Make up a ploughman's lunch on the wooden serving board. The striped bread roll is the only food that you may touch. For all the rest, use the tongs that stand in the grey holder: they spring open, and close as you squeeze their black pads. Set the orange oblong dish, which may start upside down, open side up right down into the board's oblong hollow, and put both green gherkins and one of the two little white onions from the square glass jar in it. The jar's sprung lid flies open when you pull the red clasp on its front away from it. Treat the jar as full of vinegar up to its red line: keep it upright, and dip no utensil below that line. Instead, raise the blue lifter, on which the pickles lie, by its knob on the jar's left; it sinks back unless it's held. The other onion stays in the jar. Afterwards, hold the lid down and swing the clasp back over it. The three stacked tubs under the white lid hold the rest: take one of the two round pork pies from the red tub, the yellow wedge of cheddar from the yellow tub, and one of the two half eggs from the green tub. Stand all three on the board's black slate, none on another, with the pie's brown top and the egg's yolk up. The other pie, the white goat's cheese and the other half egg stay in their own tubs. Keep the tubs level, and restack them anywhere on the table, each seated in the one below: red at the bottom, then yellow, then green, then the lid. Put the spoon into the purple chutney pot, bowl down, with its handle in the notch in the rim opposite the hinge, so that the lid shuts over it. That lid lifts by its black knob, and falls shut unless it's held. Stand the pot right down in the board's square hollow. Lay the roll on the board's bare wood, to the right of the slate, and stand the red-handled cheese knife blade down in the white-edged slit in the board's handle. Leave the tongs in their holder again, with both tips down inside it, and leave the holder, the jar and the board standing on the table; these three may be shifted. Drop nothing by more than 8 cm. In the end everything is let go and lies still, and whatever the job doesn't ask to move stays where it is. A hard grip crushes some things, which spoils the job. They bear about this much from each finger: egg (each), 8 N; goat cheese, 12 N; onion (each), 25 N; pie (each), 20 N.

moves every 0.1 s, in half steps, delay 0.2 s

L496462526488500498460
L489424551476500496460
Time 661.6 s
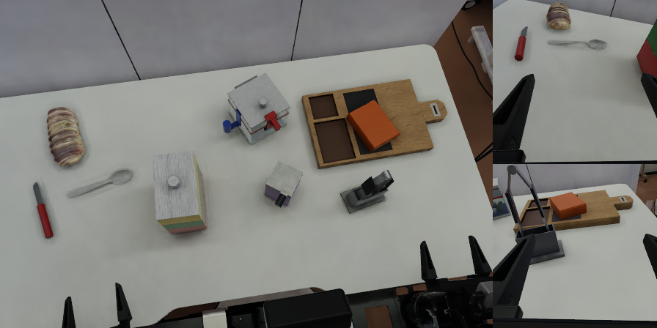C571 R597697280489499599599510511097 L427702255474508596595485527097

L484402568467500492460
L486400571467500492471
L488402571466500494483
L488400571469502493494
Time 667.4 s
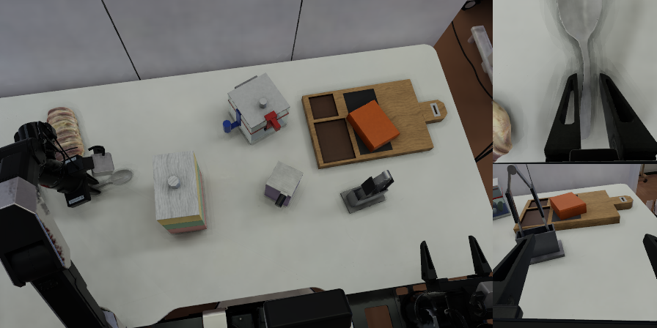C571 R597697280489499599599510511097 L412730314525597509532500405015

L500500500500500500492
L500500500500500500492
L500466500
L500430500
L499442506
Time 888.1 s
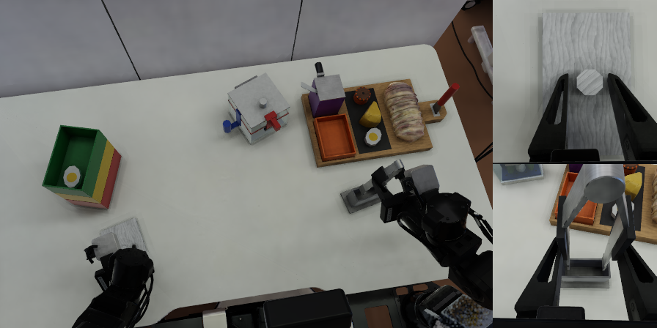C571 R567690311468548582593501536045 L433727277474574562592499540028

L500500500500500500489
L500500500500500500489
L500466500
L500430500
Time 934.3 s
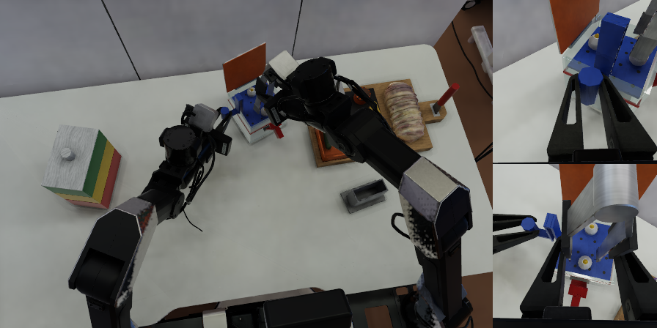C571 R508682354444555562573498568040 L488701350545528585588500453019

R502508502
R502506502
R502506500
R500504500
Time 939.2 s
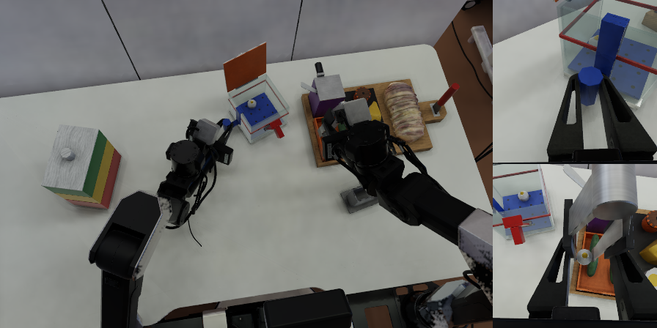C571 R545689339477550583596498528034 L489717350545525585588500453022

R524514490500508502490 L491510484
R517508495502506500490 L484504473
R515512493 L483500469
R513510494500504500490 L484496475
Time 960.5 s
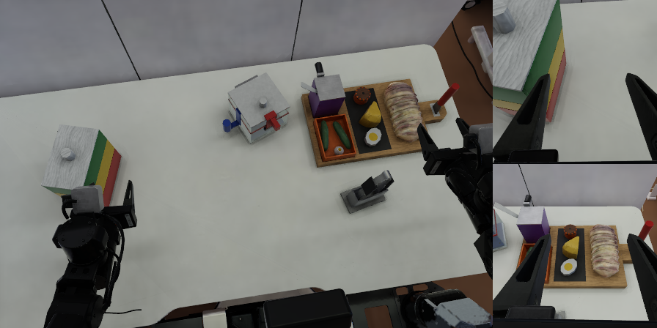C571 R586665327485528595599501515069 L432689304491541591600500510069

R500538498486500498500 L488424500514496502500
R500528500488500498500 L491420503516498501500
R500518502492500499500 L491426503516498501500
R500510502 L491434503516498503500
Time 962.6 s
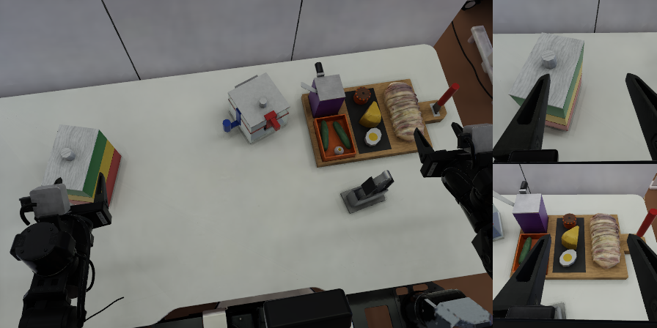C571 R586669327486534593599500515069 L427670301486534593599500515069

hold
hold
hold
hold
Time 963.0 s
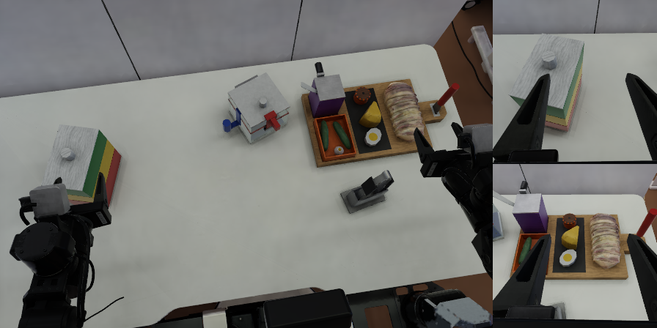C571 R586669327486534593599500515069 L427670302486534593599500515069

hold
hold
hold
hold
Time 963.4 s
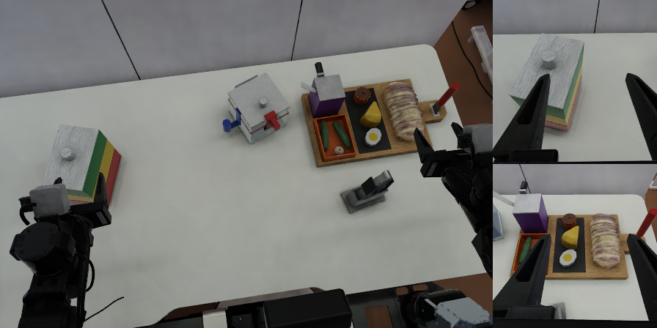C571 R586669327486534593599500515069 L427670301486534593599500515069

hold
hold
hold
hold
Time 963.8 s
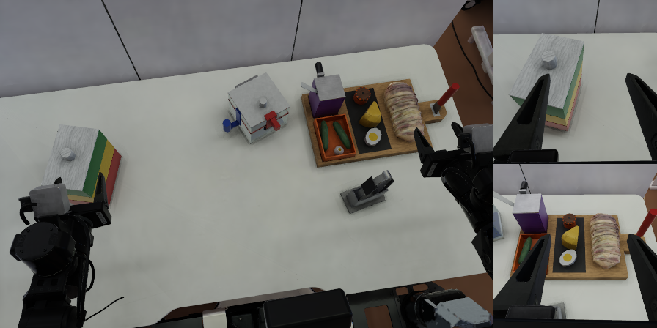C571 R586669327486534593599500515069 L427670301486534593599500515069

done
